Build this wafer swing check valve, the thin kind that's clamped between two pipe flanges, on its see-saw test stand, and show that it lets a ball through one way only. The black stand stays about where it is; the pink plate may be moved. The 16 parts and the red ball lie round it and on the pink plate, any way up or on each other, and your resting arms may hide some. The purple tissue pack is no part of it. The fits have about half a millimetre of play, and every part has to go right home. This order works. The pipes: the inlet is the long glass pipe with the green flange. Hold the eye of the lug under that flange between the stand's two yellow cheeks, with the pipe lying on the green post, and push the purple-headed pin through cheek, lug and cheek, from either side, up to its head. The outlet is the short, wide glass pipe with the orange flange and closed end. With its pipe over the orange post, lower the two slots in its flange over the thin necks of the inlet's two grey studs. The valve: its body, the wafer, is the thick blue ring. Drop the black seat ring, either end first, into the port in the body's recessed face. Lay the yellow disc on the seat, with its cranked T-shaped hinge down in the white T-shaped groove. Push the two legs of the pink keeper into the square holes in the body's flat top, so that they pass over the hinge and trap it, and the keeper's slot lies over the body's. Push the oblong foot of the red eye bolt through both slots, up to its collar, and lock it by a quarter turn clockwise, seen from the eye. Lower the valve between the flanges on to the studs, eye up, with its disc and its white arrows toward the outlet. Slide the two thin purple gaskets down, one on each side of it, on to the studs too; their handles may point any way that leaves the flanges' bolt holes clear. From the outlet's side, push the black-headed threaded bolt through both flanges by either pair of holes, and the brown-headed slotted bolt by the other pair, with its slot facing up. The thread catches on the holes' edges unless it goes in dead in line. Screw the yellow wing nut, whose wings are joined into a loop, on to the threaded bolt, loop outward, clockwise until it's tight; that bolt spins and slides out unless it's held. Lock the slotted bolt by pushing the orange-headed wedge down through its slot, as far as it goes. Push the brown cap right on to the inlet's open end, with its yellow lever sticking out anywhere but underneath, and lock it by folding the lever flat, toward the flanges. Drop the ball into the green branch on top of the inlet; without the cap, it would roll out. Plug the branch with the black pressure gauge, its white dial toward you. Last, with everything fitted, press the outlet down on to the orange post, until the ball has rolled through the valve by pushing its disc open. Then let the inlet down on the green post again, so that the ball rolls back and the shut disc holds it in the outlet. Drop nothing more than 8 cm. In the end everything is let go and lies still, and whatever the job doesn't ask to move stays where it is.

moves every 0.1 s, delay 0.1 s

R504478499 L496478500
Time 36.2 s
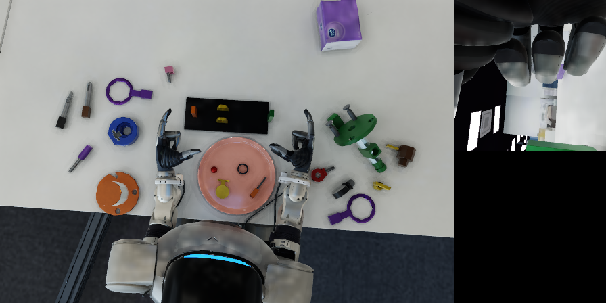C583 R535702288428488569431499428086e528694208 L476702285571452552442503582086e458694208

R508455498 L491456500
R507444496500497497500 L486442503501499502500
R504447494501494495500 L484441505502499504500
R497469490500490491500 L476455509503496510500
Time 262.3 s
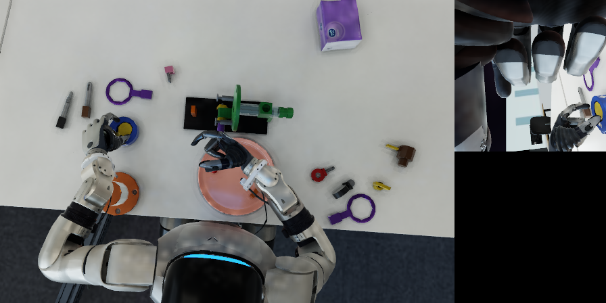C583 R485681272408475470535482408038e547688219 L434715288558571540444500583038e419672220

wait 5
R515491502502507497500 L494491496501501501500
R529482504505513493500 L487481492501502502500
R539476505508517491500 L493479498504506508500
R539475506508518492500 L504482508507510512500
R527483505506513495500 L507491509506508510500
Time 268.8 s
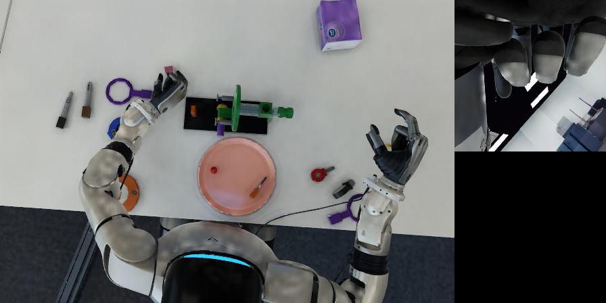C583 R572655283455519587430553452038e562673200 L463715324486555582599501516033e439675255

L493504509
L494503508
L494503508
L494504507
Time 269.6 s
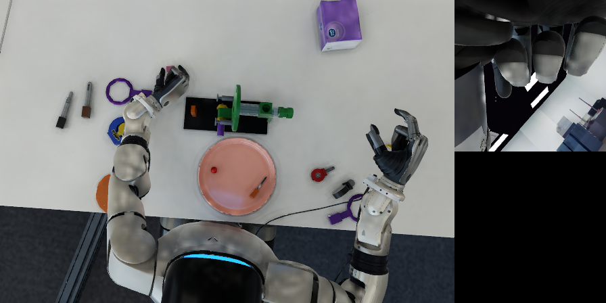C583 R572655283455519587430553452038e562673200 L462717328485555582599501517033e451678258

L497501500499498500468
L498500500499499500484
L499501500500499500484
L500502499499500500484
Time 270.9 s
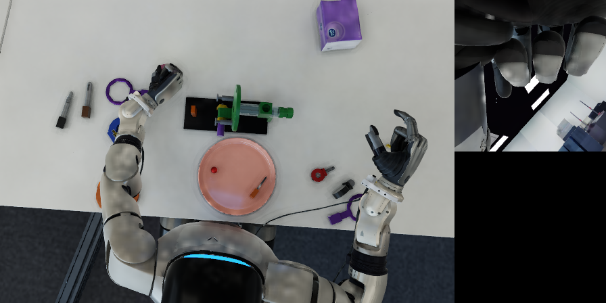C583 R570655282457519588431557455038e561673199 L457713329481555581598502522019e446676258

R456496488514499483500 L526481486491499484490
R455496488514499483500 L519483487489495481490
R456497488514499483500 L515482489489493480490
R456497487514499483500 L513481490488493480490
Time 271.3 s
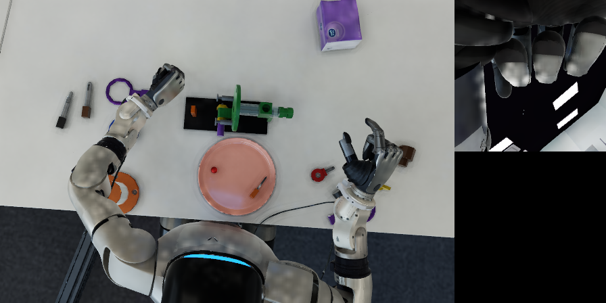C583 R556653277461513591445576466038e558676196 L461708325487566574596491526019e433669255

R457498487514499483500 L513481489488494480490
R456498487514500484500 L512481489488494480490
R456499487514500484500 L511480490489494480490
R456498486514500484505 L511479491489495480490
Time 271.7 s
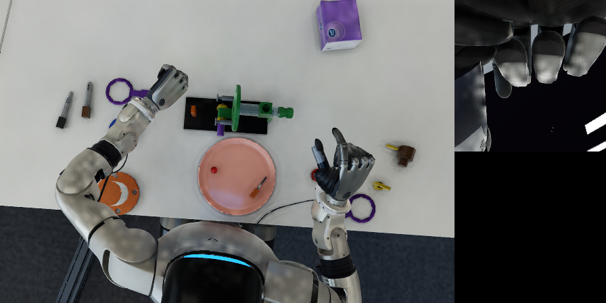C583 R542652273463506593463591479038e555679196 L464704320497579561590476536019e429666252

R457498486514499484505 L511479491488495480490
R457497486514499484500e483516503 L511479490488495481490
R457497486514500484500e481517504 L511479490488495481490
R456496486514500484500 L511479490488496481490
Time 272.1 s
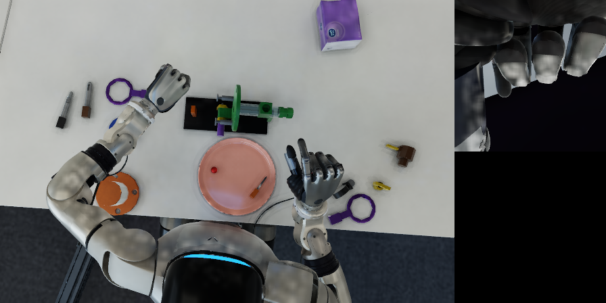C583 R528652269464498593482598495040e551683197 L467700315510588547581465548019e426664250

R455496486514499483500 L511478491487497480490
R456496485514499484500 L510478490487497480490
R457496485514499484500 L510478490488497481490
R457496485514499485500 L510478490488497481490
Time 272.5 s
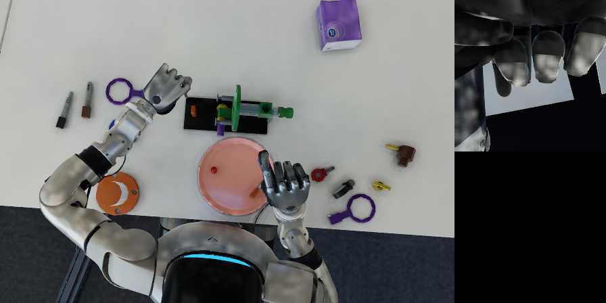C583 R513651264463490592504599512040e546687200 L470696311527591532570459559019e424662249

R470497490509499491500 L508482495493499487490
R484499494504499497500 L504486499498500493490
R494500497 L502490502502500497490
R496499498 L501491503503500498490
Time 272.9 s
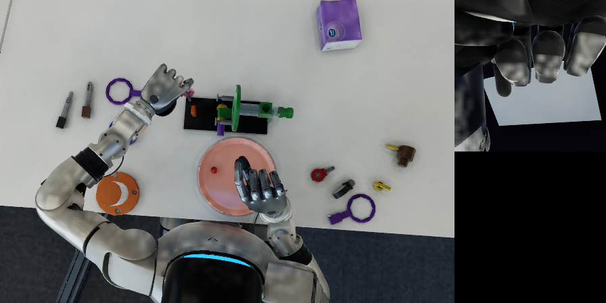C583 R505650262462486591517596522040e543689201 L473693308538590522563457564019e423661247

R497498498499498502500 L501491503503500499490
R497498498500498503500 L501491504503500499490
R498498498 L501493502
R499498498 L500496502
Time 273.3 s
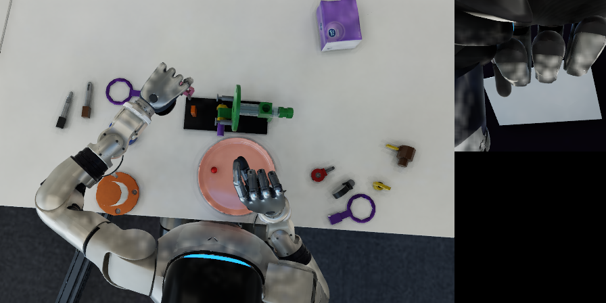C583 R504650262461486591516596522040e543689201 L473692308539589524563455564019e423661247

L500498501
hold
hold
Le500500500
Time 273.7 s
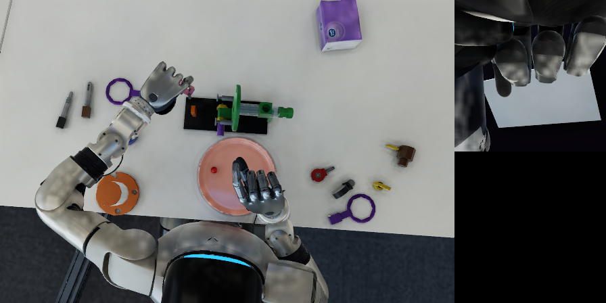C583 R504650261461485591515596522040e543689201 L473691309540589524563455563019e423661247

L500500500e500500500
Le500500500
Le500500500
hold
hold
hold
hold
Re500500500
Re500500500
Re500500500
Re500500500
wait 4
R500503505494498500500 L503498496495500494490
R499507510487496501500 L506495493490500487490
R499509513482494502500 L508492490486501482490
R499509514481494502500 L508489491486500481490
R499509514482494502500 L507489491486500481490
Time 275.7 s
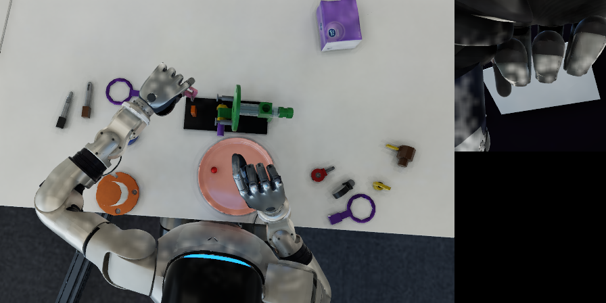C583 R503652264457498590513599508040e544689202 L475690306551585515557453568019e423661247

R499508514482495502500 L508490491486500481490
R500509514481495502500 L508490490486500480490
R500509514481494502500 L508489491486500480490
R500509514482494502500 L509489491486500480490
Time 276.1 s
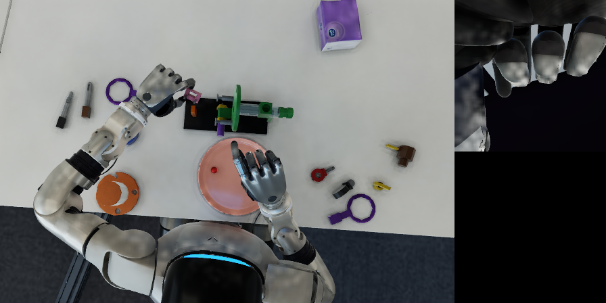C583 R503655269451517586511599487040e546689204 L477687303568573503547454576019e422662246

R499508514482494502500 L509488491487500480490
R500505509488496501500 L509489491486500480490
R501502505494498500500 L509488490486500480490
R502500502 L510488490486501480490
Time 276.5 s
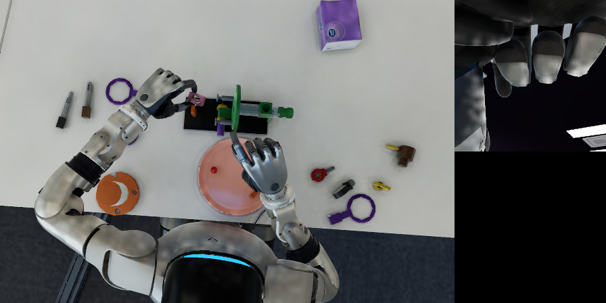C583 R503658273445531578510594469040e548688207 L481684299584554492535458584019e422664244

R501499501 L509488490487501480490
R501498501e496502499 L510488490487501480490
R501498501 L509488490486501480490
L510488490486501480490
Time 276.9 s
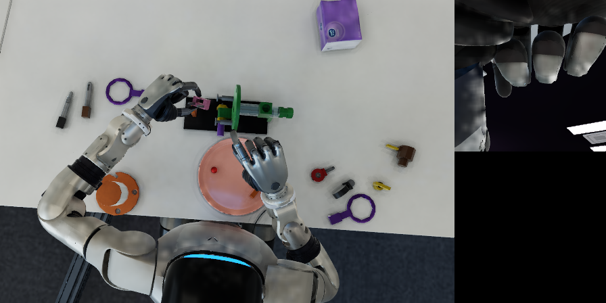C583 R503658273445532577510594469040e548688207 L483681297592535486527464589019e422666243

L509488490486501480490
L509488489487500480490
L509488489487500480490
L509487490487500480490
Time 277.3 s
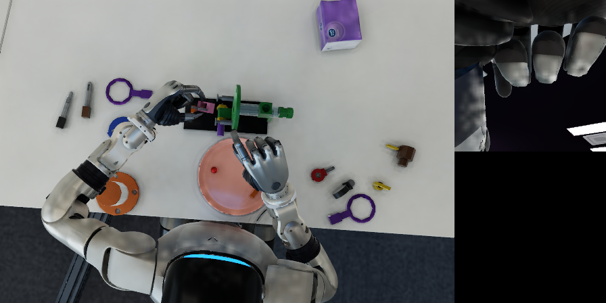C583 R503658273445531577510595469040e547688207 L486678293598512482521474594019e423668241

L509488491486500480490
L508488491486500480490
L508489490486500480490
L508489490486501480490
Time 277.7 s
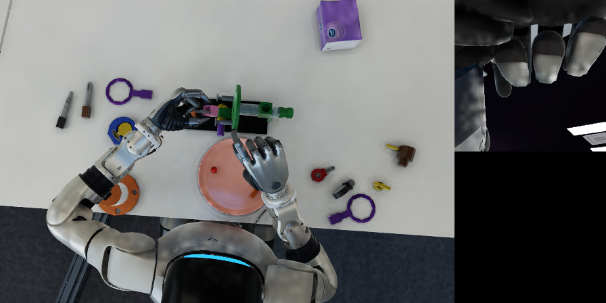C583 R503658274445532577511594469040e547689207 L490674289597484483515487598019e424672239

L509489490486501480490
Re495503498 L509489490486501480490
Re495503497 L509489489486500480490
L508489489486500480490
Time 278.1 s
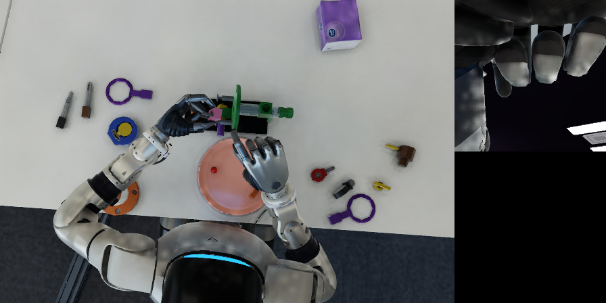C583 R503658274445531577510594469040e547689207 L492672287592463486514498599019e425675238

L508490488486501480490
L509491488486501480490
L510491488486501480490
L507494491490501487490
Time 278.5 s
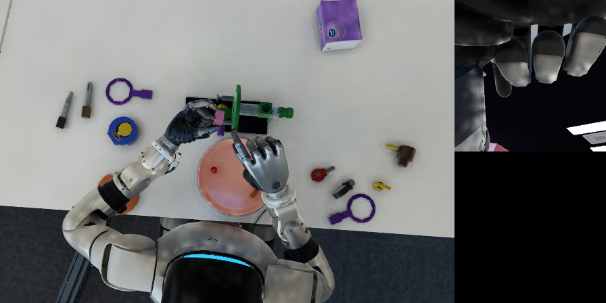C583 R503658274445532577510594469040e546689207 L495668284582442495513510599019e428680235

L506494491491502488490
L506495491491502488490
L506495491490502487490
L506495491491501488490
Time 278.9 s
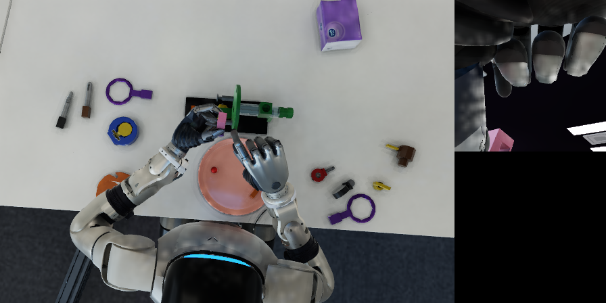C583 R503658274445532577510594469040e546689207 L497666282573432501515518597019e430683233

L506495491491501488490
L507495490491502487490
L506496492492502489490
Re495502498 L504497494495502493490
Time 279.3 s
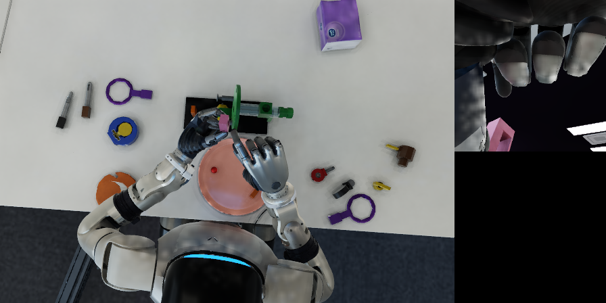C583 R503658274445531577510594469040e546689207 L498664280564423508518524595019e433685232

Re495502498 L502499495497502496490
L502500495498502498490
L502500495
L502500495
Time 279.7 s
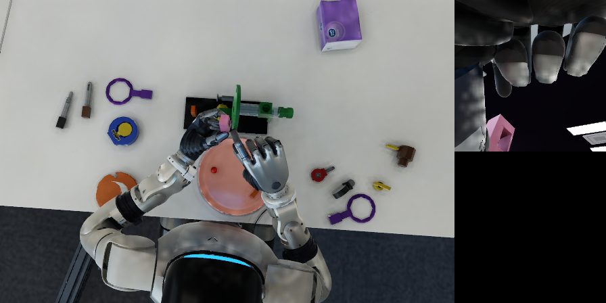C583 R503658274445532577510594469040e545690206 L499664280561422509519526595019e433686231

L501500497
hold
hold
hold
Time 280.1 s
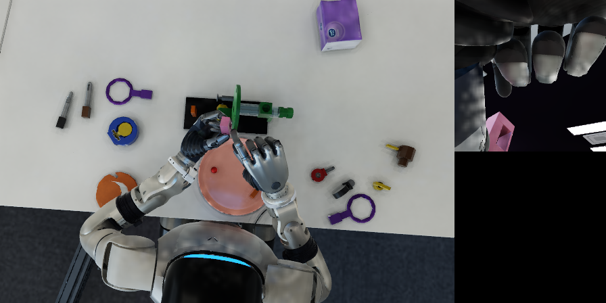C583 R503658274445532577510594469040e545690207 L499664279561421509520527594019e433686231

hold
R497502504
R494503508
R492504509500501500500
R493505508
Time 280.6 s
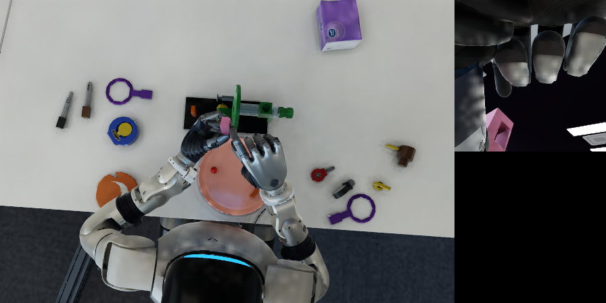C583 R502658275445531578510595469040e543690208 L499664279561421509520527594019e433686231

R494504507
R494504507
R494503506
R494503506
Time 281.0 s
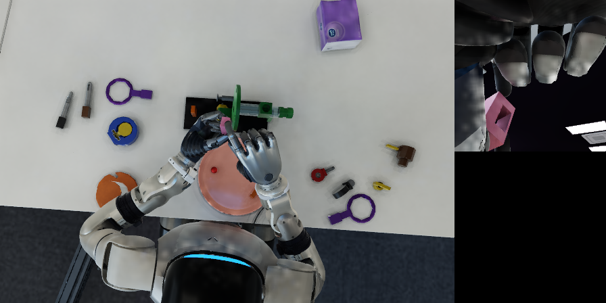C583 R500660278446532578511594469040e542691210 L499664279561421509520527594019e433686231

R495501505
R496500503
R498500501
R498500500500500501460
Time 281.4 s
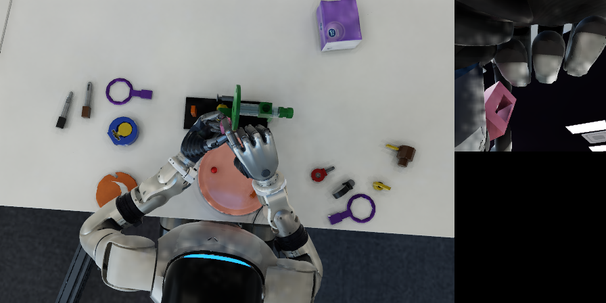C583 R499660279446532578511594468040e541692212 L499664279561421509520527594019e433686231

R499499499500500501460
R499500499500500501470
R499500499500500500470
R499500499500500500470
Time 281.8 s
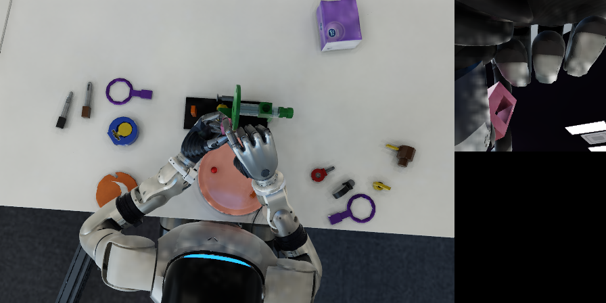C583 R499660280446532578510594469033e540692212 L499664278561421509521527594019e433686231

hold
hold
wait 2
L500499501500499499516
L500499501500499499516
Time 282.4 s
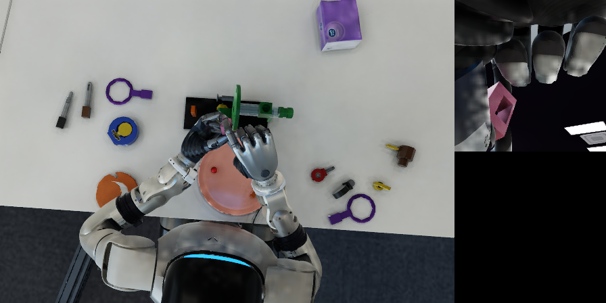C583 R499660279447531579510595469033e540692212 L499664278561421509521527594019e433686231

L500500501500499499512
L503504499
R501498501 L502503498
L502502498
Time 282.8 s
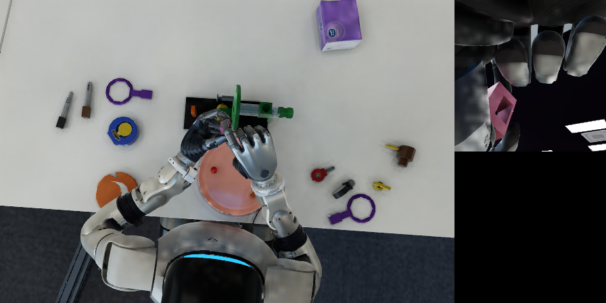C583 R498661279446532578510594468033e540692212 L499663279559420510520527594028e434686231

L502501498
L498506498
L494509498
L492511499
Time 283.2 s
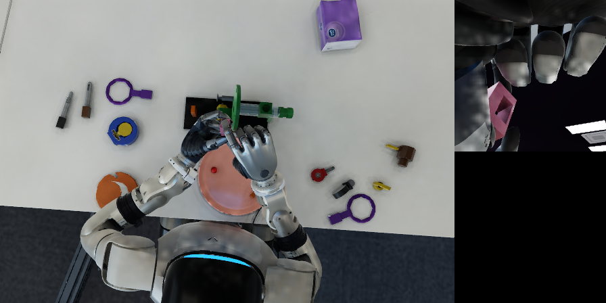C583 R499660279446532578510594469033e540692212 L498665278560420510521527594028e433686230

L494507500
L495505500
L494505500
L493507500
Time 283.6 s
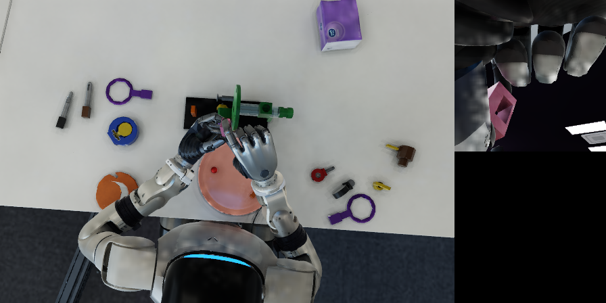C583 R499660279447532578510594469033e540692212 L497667278560420510521527594028e433686228

L493507500
L493506501
L495504501
L497502501
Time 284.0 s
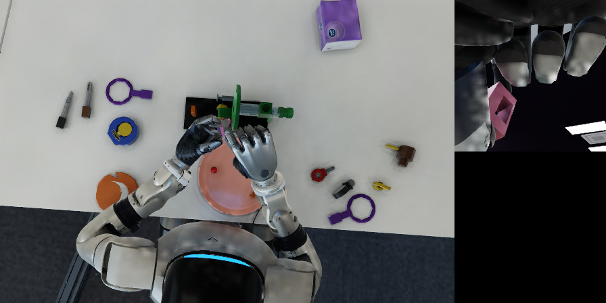C583 R499660279447532578510594469033e540692212 L495670278560420510521527594028e432686227

L498501501
L498500501
L498500501
L498500501
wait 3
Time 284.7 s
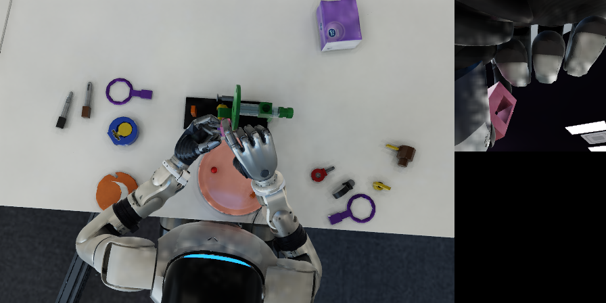C583 R499660279447532578510594469033e540692212 L495670278560420510520527594028e431685226

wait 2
L486506502505498506500
L472511504510497511500
L473510504510497510500
L474506507512499510500
L473505509514502513500
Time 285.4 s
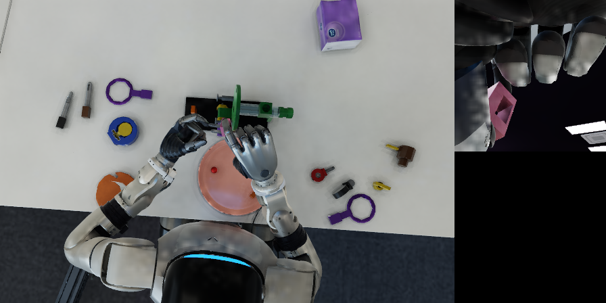C583 R499660279447532578510594469033e541692212 L487673279567426505516521597028e427682225

R502511496494497496490 L468506512516503517500
R505523493488494491490 L467505513517505516500
R507530490483491489490 L467503514517504516500
R507529490483491489490 L466503516517503516500
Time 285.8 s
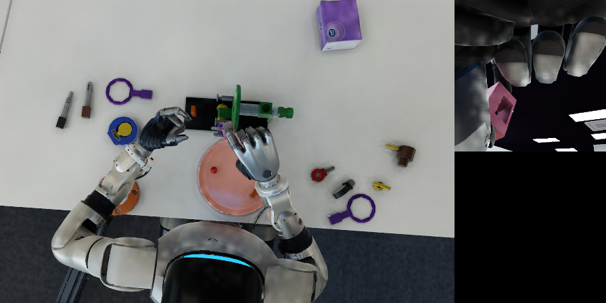C583 R500666278447542573518590461033e544690210 L477675282579440488519506598028e423677227

R507528490483491489490 L465500517517500516500
R507528489483491489490 L464499518518496516500
R507529489482491489490 L465497517517491514500
R508531490482492489490 L467496517517487513500
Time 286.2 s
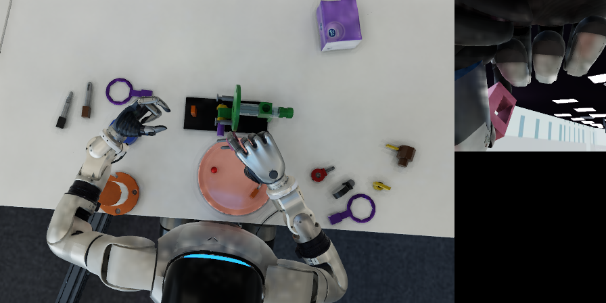C583 R502677275448566554538575445033e553684208 L464676288589461478519489598028e422674231

R509532491482492489490 L470493516515483511500
R509531491482492488490 L472491515514481510500
R509531491482492488490 L474490513512479508500
R509531490482492488490 L475489512511478508500
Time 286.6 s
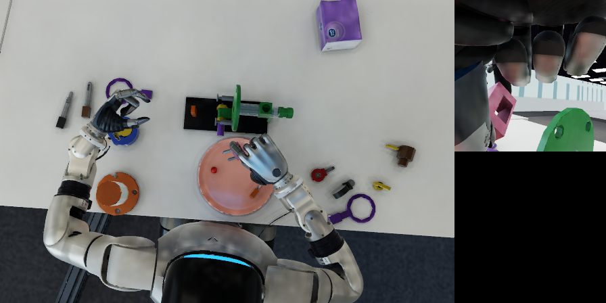C583 R505687272454581536551558437033e558680208 L457675292596473489504477597028e421673230

R508533489482492488490 L477488511510478507500
R509533489482492488490 L479486511510478507500
R509532490481492488490 L480485511509478507500
R510533490481492488490 L480485510508478507500
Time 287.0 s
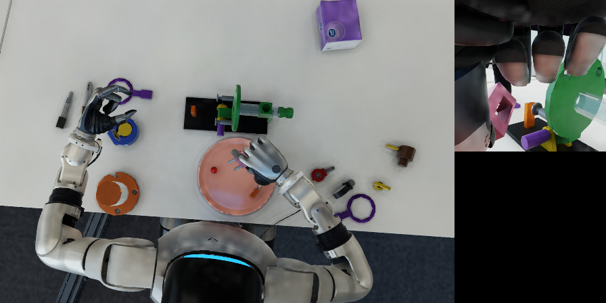C583 R507698269464592515565536433033e561677212 L450673295598482512482467593028e419670227

R509533489481492488490 L480485510508477507500
R510534488481492487490 L480484509507477507500
R509533490485494490490 L480482509507477508500
R507532493488496493490 L480481508506477508500
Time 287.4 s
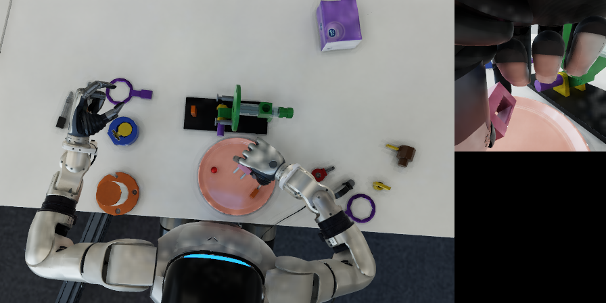C583 R509709266478597492575512435033e561676217 L444670297593488536462459583028e417666223

R504521496493498496490 L485486507505484505500
R504511499497499497490 L486485506505485506500
R503503500 L484484506505485506500
R503500501 L485485505504486507500
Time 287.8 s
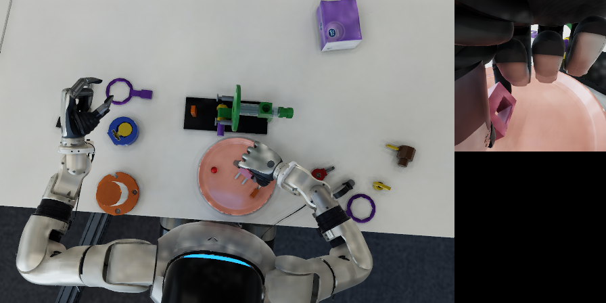C583 R510716264482597483578503437033e560677219 L439666299584492553450453573028e415662221

R502499502 L488484505504488506500
R502499502 L490485504503490505500
R503499502 L492485503503491504500
R502499502 L492486503503492503500
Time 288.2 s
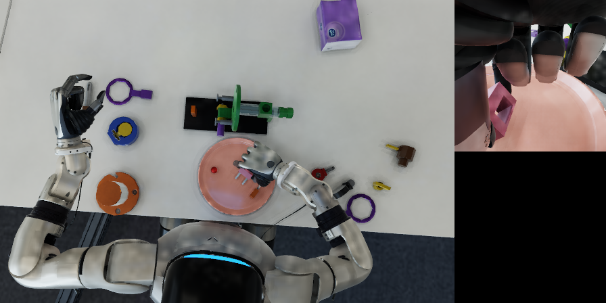C583 R510716264482597483578503437033e560677219 L437662300577496563445447564028e415658221

R502500502 L492487504503493503500
L492488504502493504500
L491488503502493504500
L493490502502495503500
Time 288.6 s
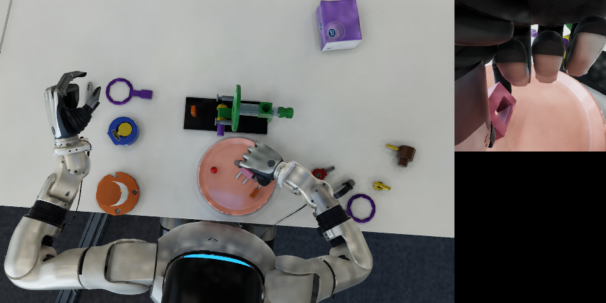C583 R511716264483597483577503437033e560677219 L436660301574498567443445561028e414656221

L494492502502496501500
L495494502502498501500
L496495502
L496495502
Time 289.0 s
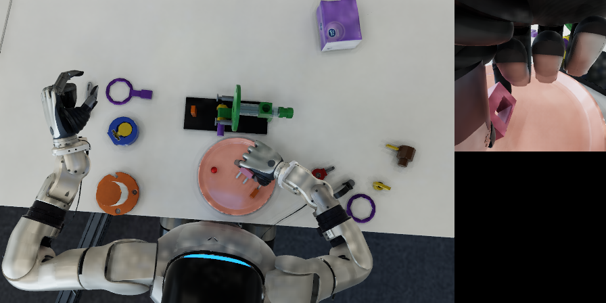C583 R511716264482597483577503437033e560677219 L435659301572498569442444559028e414655220

L496496502
L497496501
L498497501
L499498500
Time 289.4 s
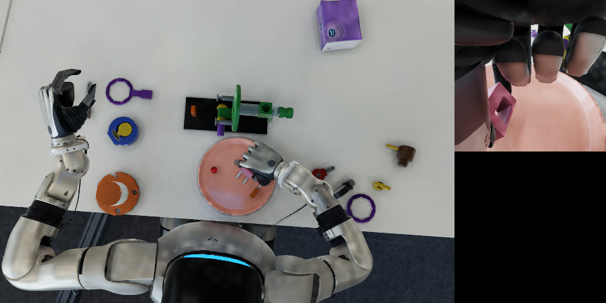C583 R511716264482597483577503437033e560677219 L434658301572498570442443558028e414655221

hold
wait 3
R500503499
R500505499
R501508499
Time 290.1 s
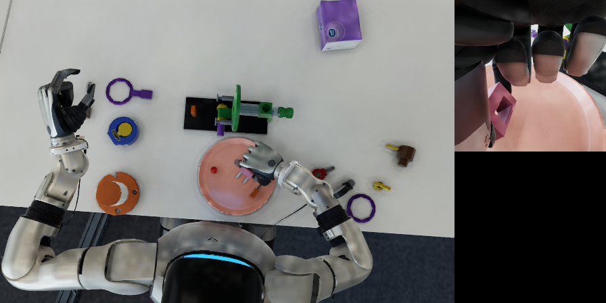C583 R511716265483597484577503437033e560677219 L434658301571498570442442558028e414655221

R499509498
R499507497
R498504497
R498502498
